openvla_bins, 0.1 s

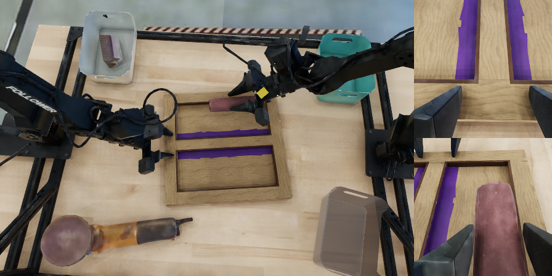R 72 -99 809, -82 26 51, -7 -93 36, 38. L -103 17 807, 70 21 68, 7 93 -36, 55. Camera 795, 1 -36 -93

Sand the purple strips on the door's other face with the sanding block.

133 145 121 128 128 128 0 128 128 127 128 128 128 178
